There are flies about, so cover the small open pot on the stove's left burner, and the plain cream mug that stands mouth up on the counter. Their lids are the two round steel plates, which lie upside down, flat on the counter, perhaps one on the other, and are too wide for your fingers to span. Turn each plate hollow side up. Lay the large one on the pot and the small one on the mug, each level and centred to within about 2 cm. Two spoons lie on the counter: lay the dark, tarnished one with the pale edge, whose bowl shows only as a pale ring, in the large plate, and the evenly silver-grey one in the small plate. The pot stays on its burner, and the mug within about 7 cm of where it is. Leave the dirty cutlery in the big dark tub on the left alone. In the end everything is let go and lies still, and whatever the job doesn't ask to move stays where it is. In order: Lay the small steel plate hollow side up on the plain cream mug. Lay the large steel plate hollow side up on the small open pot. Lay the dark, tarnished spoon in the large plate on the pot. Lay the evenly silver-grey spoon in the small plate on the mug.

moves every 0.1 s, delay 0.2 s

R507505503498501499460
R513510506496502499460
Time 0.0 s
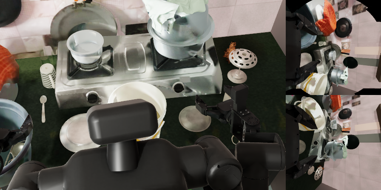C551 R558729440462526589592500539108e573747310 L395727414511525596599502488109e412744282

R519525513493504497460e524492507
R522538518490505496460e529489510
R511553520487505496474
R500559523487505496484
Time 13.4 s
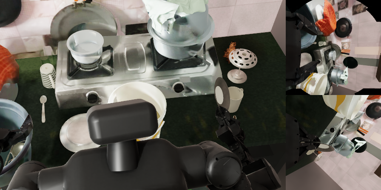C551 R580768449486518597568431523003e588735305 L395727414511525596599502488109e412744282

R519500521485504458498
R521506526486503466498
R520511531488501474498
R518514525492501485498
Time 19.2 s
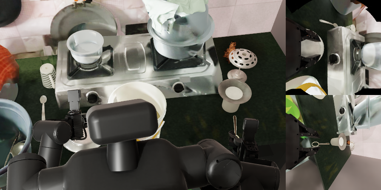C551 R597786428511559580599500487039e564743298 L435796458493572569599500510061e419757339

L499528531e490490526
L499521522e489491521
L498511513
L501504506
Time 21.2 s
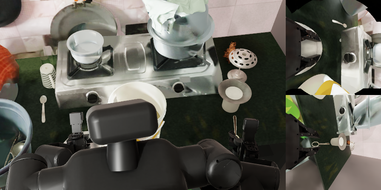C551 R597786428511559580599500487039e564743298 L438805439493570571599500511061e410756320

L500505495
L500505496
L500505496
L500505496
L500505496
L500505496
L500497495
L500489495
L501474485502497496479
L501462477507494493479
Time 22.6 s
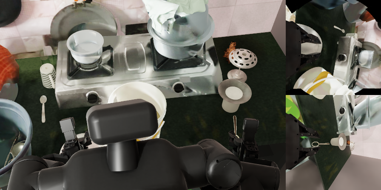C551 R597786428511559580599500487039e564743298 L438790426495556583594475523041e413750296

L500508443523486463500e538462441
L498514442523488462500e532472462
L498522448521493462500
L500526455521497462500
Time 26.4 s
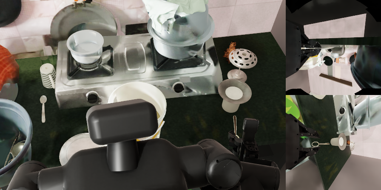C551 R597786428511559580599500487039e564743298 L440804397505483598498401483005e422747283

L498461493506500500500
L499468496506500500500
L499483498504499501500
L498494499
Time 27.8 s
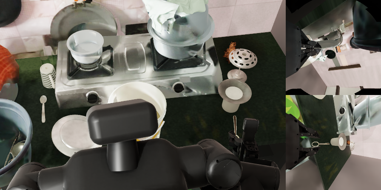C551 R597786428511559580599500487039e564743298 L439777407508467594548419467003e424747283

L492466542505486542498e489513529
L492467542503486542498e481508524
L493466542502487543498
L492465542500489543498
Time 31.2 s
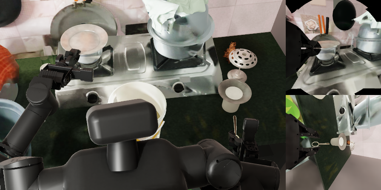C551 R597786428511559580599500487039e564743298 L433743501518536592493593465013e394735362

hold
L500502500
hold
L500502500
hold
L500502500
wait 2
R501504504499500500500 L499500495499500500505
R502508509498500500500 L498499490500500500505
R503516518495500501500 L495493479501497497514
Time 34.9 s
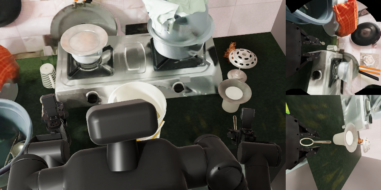C551 R603807446510570571599500486039e582746320 L410771453471543586595500532031e435760319

R500501499500500500471
R500501499500500500491
R499502499499500500492
R499501499499500500492
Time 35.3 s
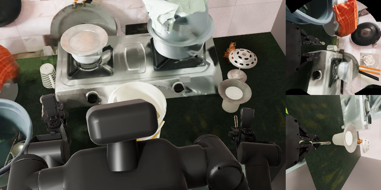C551 R603807447510569572599500486009e583746320 L410771453471543586595500532031e435760319

hold
hold
hold
hold
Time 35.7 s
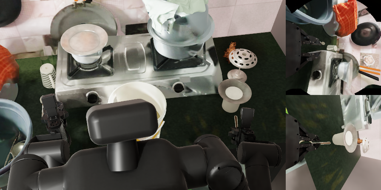C551 R603807447510569572599500486009e583746321 L410771453471543586595500532031e435760319

hold
R500496499
R500490498
R503477490
R505466482
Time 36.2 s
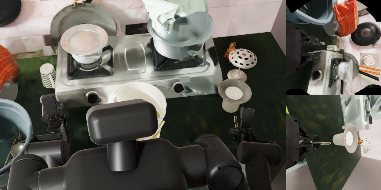C551 R602806446510570570599500486009e583745319 L410771453471543586595500532031e435760319

R507468481
R506475483
R504486491
R503494498
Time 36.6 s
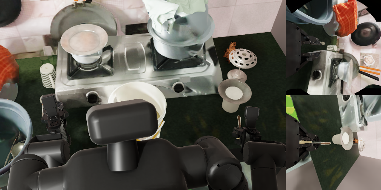C551 R603795438509570571599500486009e584743314 L410771453471543586595500532031e435760319

R501497501
R501497502
R500498502
R500498501
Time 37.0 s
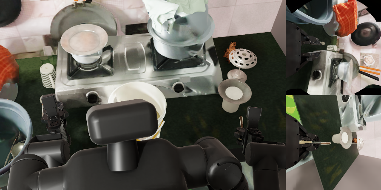C551 R604794437510570571599500486009e584742312 L410771453471543586595500532031e435760319

R500498501
R500498501
R500498501
R500498501
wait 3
R490492505502497499492
R480484510504494498492
R463474517506490496492
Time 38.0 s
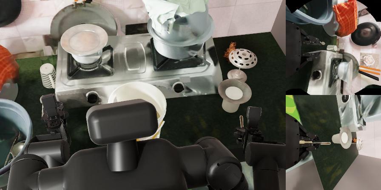C551 R603793438510569572599500487009e584742312 L410771453471543586595500532031e435760319

R453467522507487495492
R446466525507486495492
R445468525507487495492
R442470526506487496492
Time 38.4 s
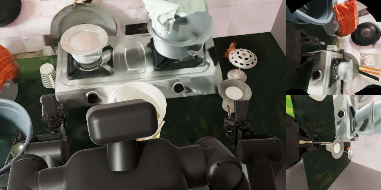C551 R586781446502562579600494503009e586742315 L410771453471543586595500532031e435760319

R443471526506487496492
R443470528506486496492
R442471527506486496492
R442470528506487496492
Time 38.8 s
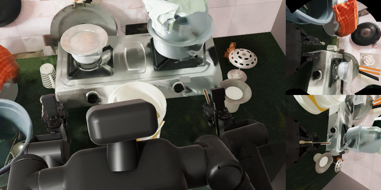C551 R563770456490556582597487520009e589743327 L410771453471543586595500532031e435760319

R442471527505487496492
R441471528504487496492
R442473529504488495492
R442472529504487496492
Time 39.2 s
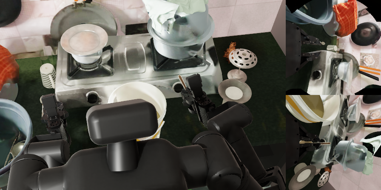C551 R539759467478552583591480537009e589744346 L410771453471543586595500532031e435760319

R442472529504487496492
R443473529503488495492
R442474529503488495492
R441473530503487495492
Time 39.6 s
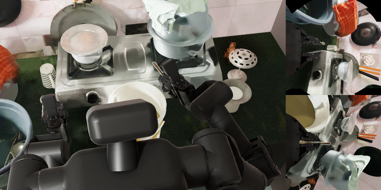C551 R516749478466550580582473551009e584741370 L410771453471543586595500532031e435760319

R442476529502487495492
R442476529502488494492
R442477530501488494492
R441478530501488494492
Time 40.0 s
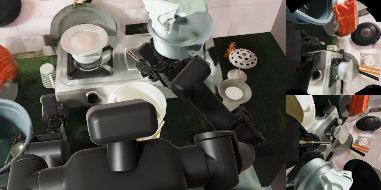C551 R492741489456552573569467565009e574731391 L410771453471543586595500532031e435760319

R443479531501488494492
R442482530501488493492
R444484532501489492492
R444492532500491494492
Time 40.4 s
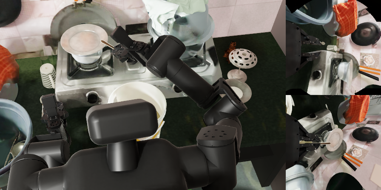C551 R468734500447555564553462576009e558716407 L410771453471543586595500532031e435760319

R446498534500495496492
R454510530500498497492
R461516524
R481521514
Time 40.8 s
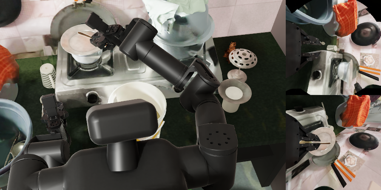C551 R445733513444558559543460581009e539704413 L410771453471543586595500532031e435760319

R495522505
R503517503
R503513502e503499501
R502504502500501500514e504494502
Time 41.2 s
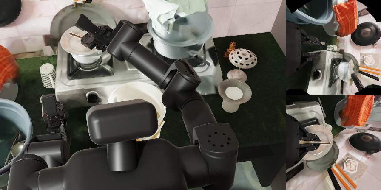C551 R439740516444559559543460581009e528702412 L410771453471543586595500532031e435760319

R506499503501501499514
R506498503501501499511
R502499502
hold
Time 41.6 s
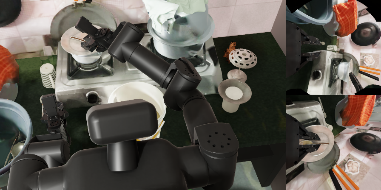C551 R439741516444559559543460581021e529701413 L410771453471543586595500532031e435760319

R502500501
R502500502
R502500502
R502501502
R502501501
R502500501
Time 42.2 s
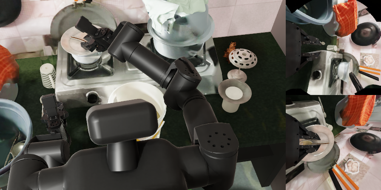C551 R439741516444558559543460581021e529701413 L410771453471543586595500532031e435760319

R502500501
R502501501
R502501502
R503501502
R503501501
R502500501
R502501501
R502501502
R502501502
R502501501
R502500501
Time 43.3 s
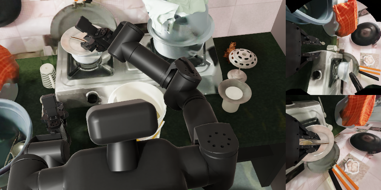C551 R439741516444558559543460581021e529701413 L410771453471543586595500532031e435760319

R502500501
R502501501
R502501501
R502501501
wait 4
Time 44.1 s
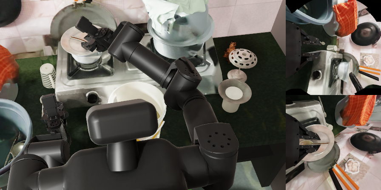C551 R440741516445559559543460580021e531701413 L410771453471543586595500532031e435760322

R503497498 L496496507497499500500
R506494495 L493493514494498501500
R512485487501499500519 L482496525489496502500
R518478480502497499519 L475508531483495501500
R526469473506492498514 L469525529481494500500
R532465467509488497505 L467541522481495499500
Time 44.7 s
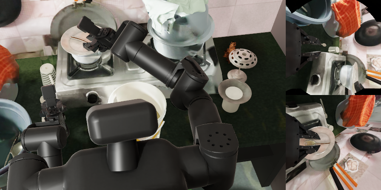C551 R444736511445559559541458581035e541702413 L403774460466557575593508536031e431758337

R540470461512486496500 L471552514482496498500e477483538
R544476457513485495500 L472553511484496498500e473482532
R548487454513485495500 L478540507489498499500
R549493453513485495500 L488525506495499499500
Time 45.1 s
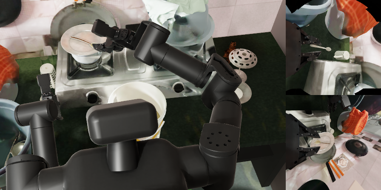C551 R459723496436552556523443579039e567701410 L391794467463575555591516539031e425752355

R550506453513486495500 L497511505
R550512453513486495500 L499503501e488497500
R547525457512487495500 Le486498498
R544531462512488496500 L497500500
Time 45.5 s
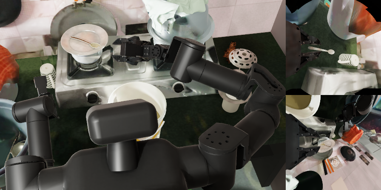C551 R478721476427545552503427568039e594699395 L389800469464578551591516539031e420749360

R531531472508491497500
R521526483504494498500
R509513493502497499500 Le491498499
R506506500 Le491498499
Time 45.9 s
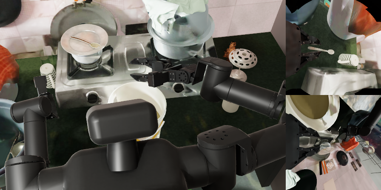C551 R490731464421541547491418557039e608696381 L388800468463578551591517539031e417748359

L497500500
hold
hold
hold
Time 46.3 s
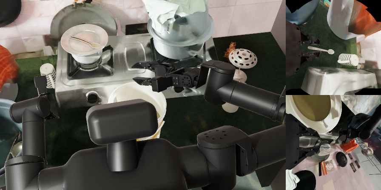C551 R492732464422541547490418557039e609696379 L388800468463578551591517539031e415748359

L500505501500501500500
L500510501
L499515500499502501500
L500518499e488498496
L499515498e488498496
L498510498
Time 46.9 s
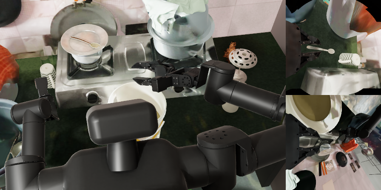C551 R492732464422541547490418557039e609696379 L389805469465578552591516537031e413748358

L500506498500500500469
L501505497499501500469
L500505496498501500479
L500505496498500500491
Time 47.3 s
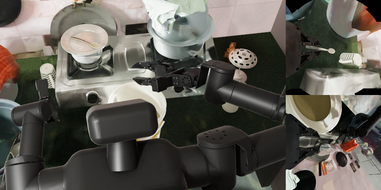C551 R492732464422541547490418556039e609696379 L388806470464577553591517537010e411747358

L501505496499500500491
L501505496499500500491
L501505496
L501505496
L501505496
L501505496
L501499496
L502494496
L507480493
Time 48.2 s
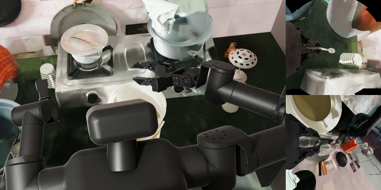C551 R492732464422541547490418556039e609696379 L388806469464577552591518537010e411748357

L512466490
L513466492e499502495
L510474493e495500496
L502486495
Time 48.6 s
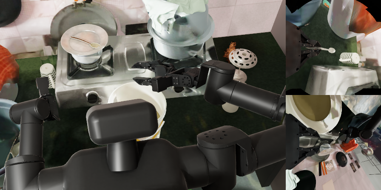C551 R492732464422541547490418556039e609696379 L392796465465578552591517537010e412748356

L501495499
hold
hold
L500498501
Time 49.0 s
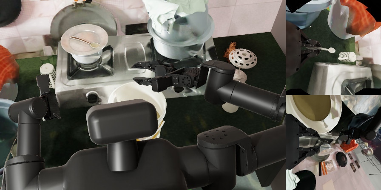C551 R492732464422541547490418556039e609696379 L393793464464578552591518537010e411748356

L500498501
L500498501
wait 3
L502490500
L504480500
L512461503505506504491
L519448503509511509491e483498492
L528447501514520516491e459495473
L533453500518527522491
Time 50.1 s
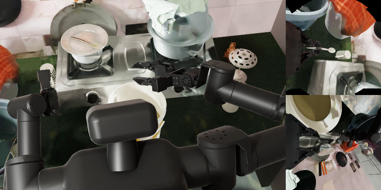C551 R492732464422541547490418556039e609696379 L397778464464572559593521531010e407747354

L544460497520532525491
L552463497520535525491
L559469496517536524491
L562471496515535523491
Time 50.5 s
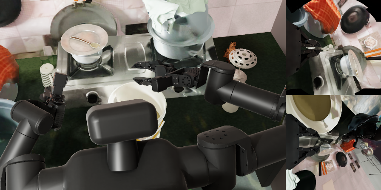C551 R492732464422541547490418556039e609696379 L413758466478539590588547502010e388739343

L565473497511535521491
L565475498508534520491
L564476502504533520491
L564479503501532521491
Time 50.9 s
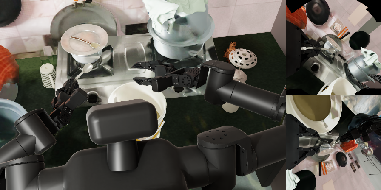C551 R492732464422541547490418556039e609696379 L439745465518520596562573473010e374726342

L560480509500525518491e508491534
L558484513499519514491e518499540
L544491512500511507491
L527494511501504503491
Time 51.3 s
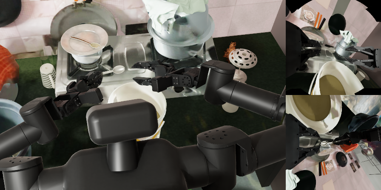C551 R492732464422541547490418556039e609696379 L466739467547530583527585454010e375720353

L512501505
L504501501
L498503501
L498502500
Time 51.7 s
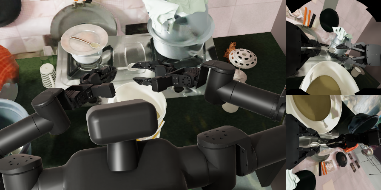C551 R492732464422541547490418556039e609696379 L473737470549530582523586454010e379720360

L499502500
L499502500
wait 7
R495502504
R491504507
R483507511501499500500
R479509516
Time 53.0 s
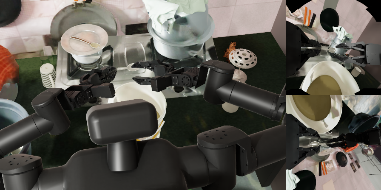C551 R490733466422541547491418556039e607698381 L472737470549531582523586454010e379720360

R479510514
R481509511
R487506507
R491504504
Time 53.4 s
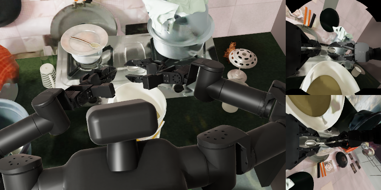C551 R483736471422541547490417555039e602702387 L472737470549531582523586454010e379720360

R496502502500499500460
R498501500500499500460
R499500500500500500471
R499500500500500500491
